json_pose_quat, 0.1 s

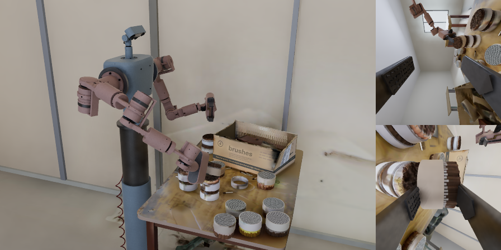R 511 -194 165, 8 89 -46, 5 45 89, 50. L 404 204 313, 32 -95 0, 0 0 -100, 82. Camera 941 -1679 953, -32 88 -34, 94 34 0
{"right": {"position": [0.511, -0.194, 0.165], "rotation": [0.021, 0.044, 0.853, 0.520], "gripper": 0.050}, "left": {"position": [0.404, 0.204, 0.313], "rotation": [0.116, -0.117, 0.697, -0.698], "gripper": 0.082}}

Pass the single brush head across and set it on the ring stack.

{"right": {"rotation": [0.022, 0.042, 0.853, 0.520], "gripper": 0.071}}
